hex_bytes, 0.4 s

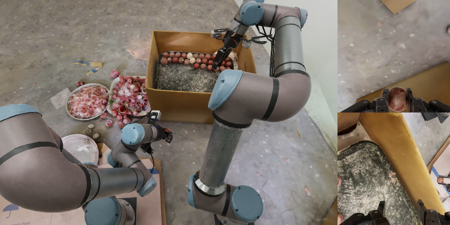R 219 719 706, -38 87 -31, -53 -47 -71, 54. L -24 899 439, 40 81 42, -76 4 65, 31. Camera 1112, -2 85 52, 100 2 0

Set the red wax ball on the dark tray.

683BA4A531657C38F461C30F95B6328901C587FFD7
